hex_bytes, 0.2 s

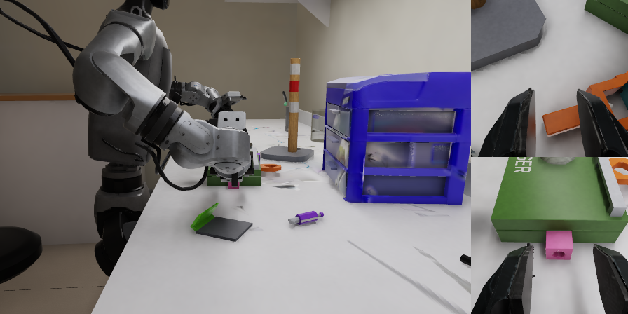R -5 166 643, 3 43 90, 100 0 -3, 39. L 4 150 1007, 50 58 -64, -78 -1 -63, 26. Camera 208, 0 21 98, 100 0 0

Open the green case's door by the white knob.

8008008008008008008498FA85690368A827909AD9
